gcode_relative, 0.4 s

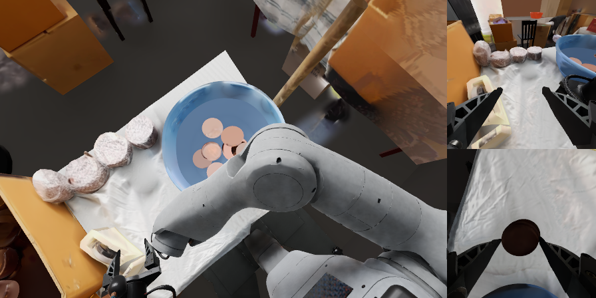R 302 142 35, -1 -1 -100, 91 42 -1, 81. L 354 296 168, 77 -24 -59, -29 -96 1, 82. Camera 268 23 831, 20 -17 -97, -65 -76 0

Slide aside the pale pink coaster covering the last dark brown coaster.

T1 G91 G1 X0.2 Y-0.5 Z20.7 A0.0 B0.0 C0.0 S82.2
